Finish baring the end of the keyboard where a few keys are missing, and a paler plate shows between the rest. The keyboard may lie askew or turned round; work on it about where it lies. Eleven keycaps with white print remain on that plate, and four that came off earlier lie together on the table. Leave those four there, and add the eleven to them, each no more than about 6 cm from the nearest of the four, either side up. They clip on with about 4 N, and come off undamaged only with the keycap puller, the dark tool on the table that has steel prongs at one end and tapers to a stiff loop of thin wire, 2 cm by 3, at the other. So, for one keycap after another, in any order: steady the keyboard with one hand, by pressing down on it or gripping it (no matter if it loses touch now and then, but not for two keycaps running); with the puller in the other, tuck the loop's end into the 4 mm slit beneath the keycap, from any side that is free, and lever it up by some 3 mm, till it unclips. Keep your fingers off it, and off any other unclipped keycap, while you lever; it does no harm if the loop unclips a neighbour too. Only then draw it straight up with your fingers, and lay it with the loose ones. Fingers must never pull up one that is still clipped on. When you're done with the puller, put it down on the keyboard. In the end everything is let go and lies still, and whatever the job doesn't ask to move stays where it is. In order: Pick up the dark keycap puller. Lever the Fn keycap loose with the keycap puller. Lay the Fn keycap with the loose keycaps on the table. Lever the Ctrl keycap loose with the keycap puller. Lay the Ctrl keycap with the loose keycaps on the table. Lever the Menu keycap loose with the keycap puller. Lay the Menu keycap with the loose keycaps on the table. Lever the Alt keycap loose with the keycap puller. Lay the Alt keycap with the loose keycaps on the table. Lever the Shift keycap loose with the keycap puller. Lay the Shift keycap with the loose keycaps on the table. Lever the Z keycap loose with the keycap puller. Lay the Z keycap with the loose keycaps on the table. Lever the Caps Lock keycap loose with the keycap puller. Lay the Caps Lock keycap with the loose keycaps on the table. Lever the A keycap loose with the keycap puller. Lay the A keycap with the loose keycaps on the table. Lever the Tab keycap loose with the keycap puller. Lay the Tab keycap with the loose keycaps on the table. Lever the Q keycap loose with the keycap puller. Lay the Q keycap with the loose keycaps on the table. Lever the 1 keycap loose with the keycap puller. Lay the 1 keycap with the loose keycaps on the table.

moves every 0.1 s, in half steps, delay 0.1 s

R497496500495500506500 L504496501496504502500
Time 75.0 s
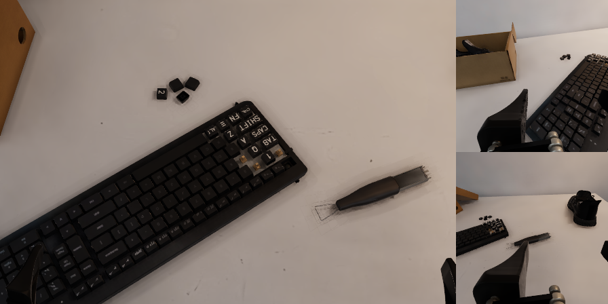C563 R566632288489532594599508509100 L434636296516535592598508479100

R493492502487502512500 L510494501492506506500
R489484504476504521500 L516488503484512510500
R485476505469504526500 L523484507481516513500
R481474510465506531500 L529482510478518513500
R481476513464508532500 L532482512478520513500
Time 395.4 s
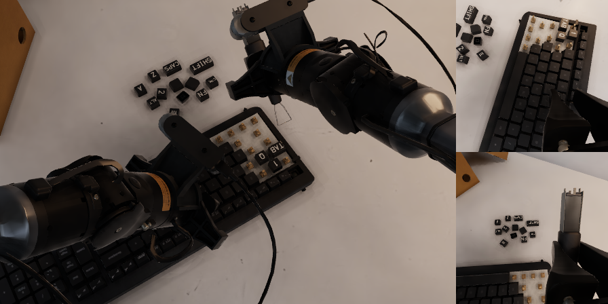C563 R507642358466568565588500547024 L491657315535586537572500430026

R471508475499492502490 L505486504
R476508479499492502490 L503488503
R483512485 L502490504
R491518489497498500490 L502494504
R494520492
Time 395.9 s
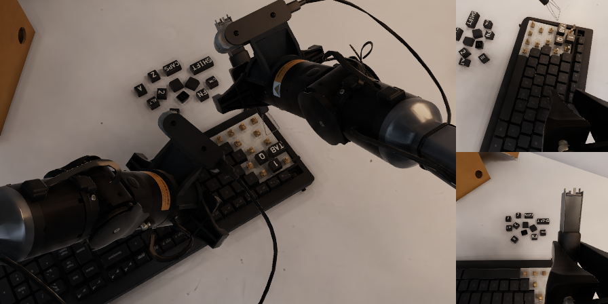C563 R503642354463568563586500551024 L491655316537585538572500430026

R495524493
R495530493
R497528495
R497528495
R497524495
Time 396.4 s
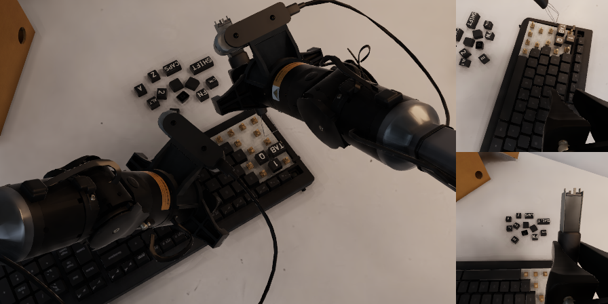C563 R502643354462567564586500551024 L491655316537585538572500430026

R495522493
R495522493
R497522495
R498518493
R498512496
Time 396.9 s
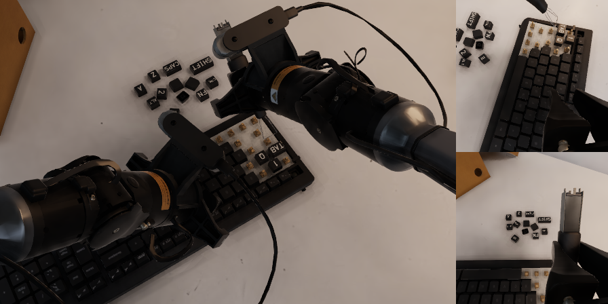C563 R502645354463568563586500551024 L491655316537585538572500430026

R498504499
hold
hold
hold
R500508500498498499490 L500510500
R500520500 L500522500
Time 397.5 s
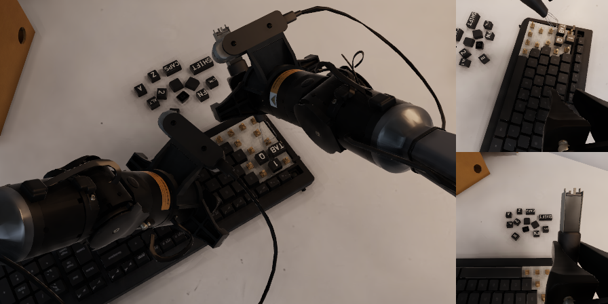C563 R502646354463569562586500551024 L491655316537585538572500430026

R500524500 L498530496
R502526501496500499490 L494540492
R502518501 L489540488495498503500
R502512501 L488536487495498503500
R502506501 L489530488496498505500
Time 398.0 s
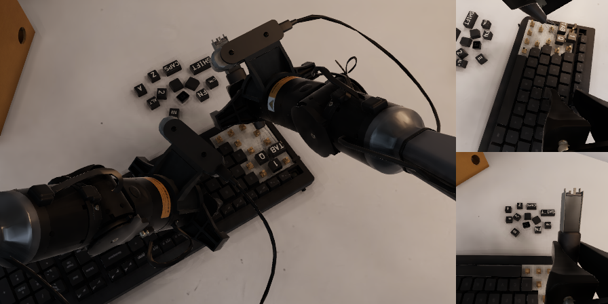C563 R502651353463570561585500552024 L492658316538584539571500430026

R502504501 L489524491
L492520493
R501502498 L494518492
R503502497 L494518492
R505502494 L495518490
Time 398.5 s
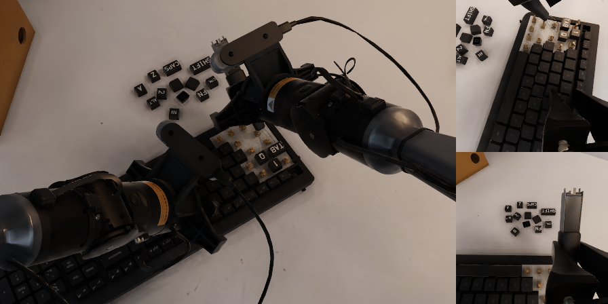C563 R502651353463570561585500552024 L491659316538584540572501431026

R507502492 L494518492
R508502491 L494516492
R508502491 L492516491496500505500
R508504491 L492514491496500505500
R508504491 L494514492
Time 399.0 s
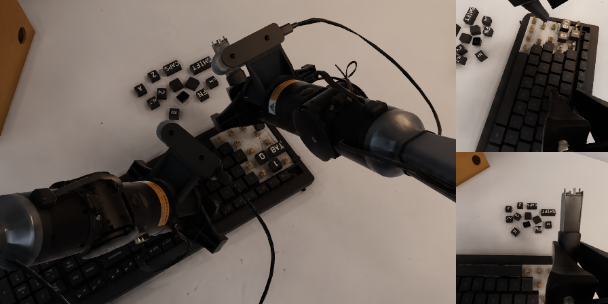C563 R502651353462569561585500553024 L491659316538583540572500431026

R508504491 L494514492
R508504491 L494514492
R507504492 L494514492
R507504495 L494512492
R505502497 L494514492496502505500
